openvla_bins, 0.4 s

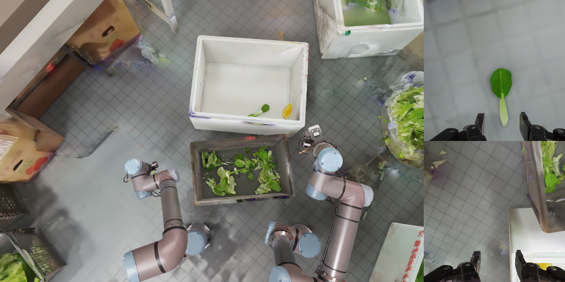R 464 3 1302, 17 -22 96, -98 -16 14, 48. L -351 171 1661, 6 17 98, -85 53 -4, 48. Camera 1722, -6 -17 -98

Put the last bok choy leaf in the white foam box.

158 171 111 138 120 112 139 128 128 128 128 128 128 139
